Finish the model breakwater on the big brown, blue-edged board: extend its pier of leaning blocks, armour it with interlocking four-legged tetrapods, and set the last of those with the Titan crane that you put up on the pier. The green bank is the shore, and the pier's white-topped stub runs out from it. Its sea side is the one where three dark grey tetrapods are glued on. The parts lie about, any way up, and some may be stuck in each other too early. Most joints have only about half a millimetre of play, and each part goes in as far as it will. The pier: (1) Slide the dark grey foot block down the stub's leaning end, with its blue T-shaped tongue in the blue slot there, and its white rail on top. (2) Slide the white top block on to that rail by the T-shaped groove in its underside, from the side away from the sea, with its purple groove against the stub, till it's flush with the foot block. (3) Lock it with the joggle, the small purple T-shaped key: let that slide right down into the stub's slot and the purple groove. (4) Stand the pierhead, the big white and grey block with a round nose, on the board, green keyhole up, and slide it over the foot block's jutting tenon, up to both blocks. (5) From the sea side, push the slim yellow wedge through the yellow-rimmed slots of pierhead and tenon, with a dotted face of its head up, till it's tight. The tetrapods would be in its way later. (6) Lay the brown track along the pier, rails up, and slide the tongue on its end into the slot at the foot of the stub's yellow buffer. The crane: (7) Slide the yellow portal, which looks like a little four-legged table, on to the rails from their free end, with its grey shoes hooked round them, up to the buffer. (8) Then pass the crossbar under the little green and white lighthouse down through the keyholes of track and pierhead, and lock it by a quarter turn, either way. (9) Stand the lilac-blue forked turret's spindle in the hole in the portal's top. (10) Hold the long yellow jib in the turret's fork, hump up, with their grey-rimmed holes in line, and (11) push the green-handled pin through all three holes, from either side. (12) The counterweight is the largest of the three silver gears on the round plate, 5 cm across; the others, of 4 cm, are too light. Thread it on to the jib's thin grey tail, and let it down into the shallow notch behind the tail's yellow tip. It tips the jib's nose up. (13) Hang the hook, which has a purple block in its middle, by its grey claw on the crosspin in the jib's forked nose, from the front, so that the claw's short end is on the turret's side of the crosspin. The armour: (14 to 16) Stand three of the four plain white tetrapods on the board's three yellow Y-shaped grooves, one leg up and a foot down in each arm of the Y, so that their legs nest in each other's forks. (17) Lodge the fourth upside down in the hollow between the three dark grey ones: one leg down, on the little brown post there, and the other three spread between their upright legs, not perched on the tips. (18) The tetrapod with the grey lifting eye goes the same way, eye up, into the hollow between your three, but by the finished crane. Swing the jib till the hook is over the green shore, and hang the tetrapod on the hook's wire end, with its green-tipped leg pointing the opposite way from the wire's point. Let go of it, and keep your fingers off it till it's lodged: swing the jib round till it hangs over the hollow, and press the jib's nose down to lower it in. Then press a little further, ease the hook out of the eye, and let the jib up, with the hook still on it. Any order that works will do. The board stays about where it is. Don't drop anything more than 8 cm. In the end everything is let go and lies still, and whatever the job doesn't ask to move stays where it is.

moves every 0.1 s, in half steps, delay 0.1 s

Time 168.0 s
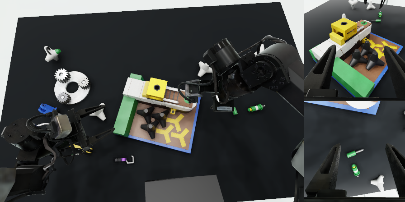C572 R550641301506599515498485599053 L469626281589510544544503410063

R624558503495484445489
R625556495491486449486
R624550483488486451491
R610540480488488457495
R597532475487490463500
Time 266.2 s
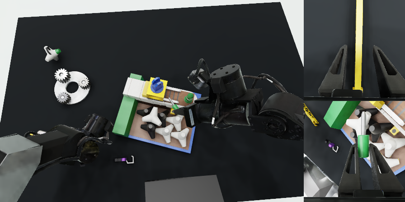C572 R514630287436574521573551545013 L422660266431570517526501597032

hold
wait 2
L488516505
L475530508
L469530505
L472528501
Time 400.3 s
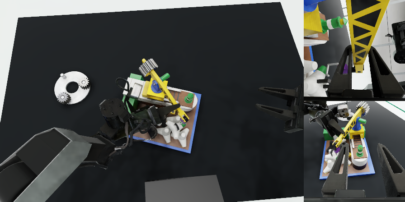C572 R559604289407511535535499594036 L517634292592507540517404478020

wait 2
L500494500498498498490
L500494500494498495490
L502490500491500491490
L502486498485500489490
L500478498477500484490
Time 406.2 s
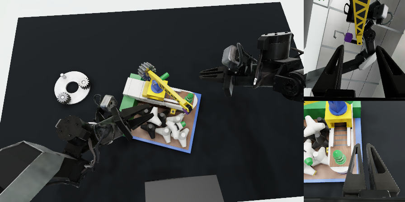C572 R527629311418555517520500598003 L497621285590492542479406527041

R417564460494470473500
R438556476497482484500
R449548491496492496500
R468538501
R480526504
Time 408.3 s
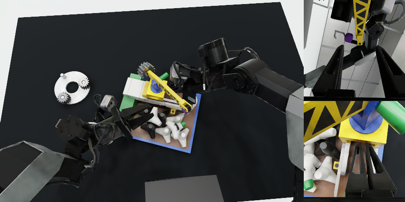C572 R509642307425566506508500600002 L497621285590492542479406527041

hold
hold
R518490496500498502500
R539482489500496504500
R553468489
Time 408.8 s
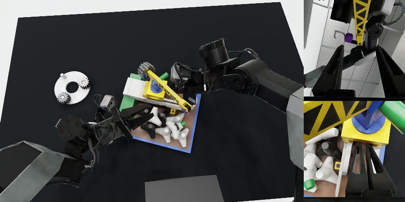C572 R511641305423564503505500600002 L497621285590492542479406527041

R560458497
R555452509502502500516
R553458519502502500516
R546464526502502498525
R540470524500502498518
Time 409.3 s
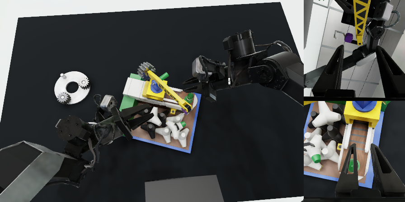C572 R524630308423564504505499600029 L497621285590492542479406527041

R534478521500502500525
R531488517498502498517
R517496510498502498509
R506502505
R504506500
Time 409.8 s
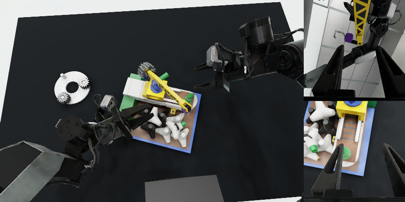C572 R528627311423563505506499600050 L497621285590492542479406527041

R504504500
R504504500
R504506500
R504504500
R504504500
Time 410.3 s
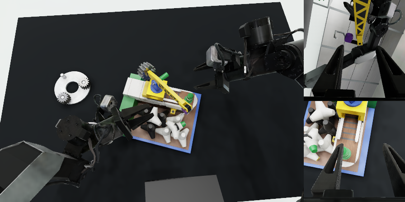C572 R528627311423563505506499600050 L497621285590492542479406527041

R504504500
R504504500
R504504500
R504504500
R504504500
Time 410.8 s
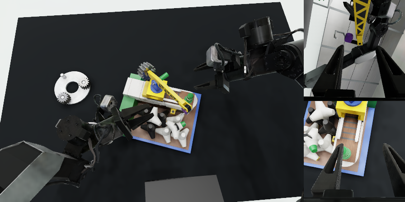C572 R528628311423563505506499600050 L497621285590492542479406527041

R502502500
R502502498
hold
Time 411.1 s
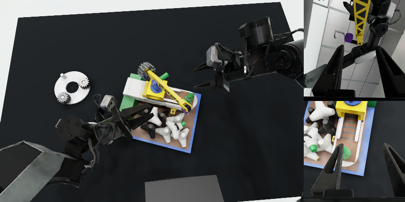C572 R528628311423564505506499600050 L497621285590492542479406527041

done
